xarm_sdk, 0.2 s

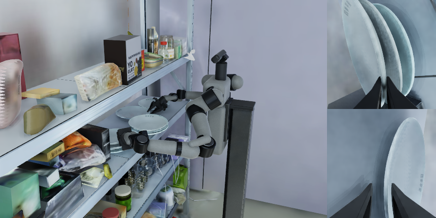R 469 -148 25, 53 65 -55, 53 25 81, 24. L 377 401 72, 65 -51 -56, -43 36 -83, 6. Camera -362 1679 779, 35 -87 -34, -93 -37 0
right.set_servo_cartesian([469.3, -148.3, 24.6, 124.2, -12.3, 132.3])
right.set_gripper_position(224)
left.set_servo_cartesian([376.6, 401.4, 71.9, -124.1, 1.0, -128.9])
left.set_gripper_position(59)

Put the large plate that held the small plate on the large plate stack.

right.set_servo_cartesian([473.1, -146.9, 26.2, 123.7, -12.1, 132.2])
right.set_gripper_position(205)
left.set_servo_cartesian([378.8, 403.5, 64.6, -123.6, 1.8, -128.7])
left.set_gripper_position(0)
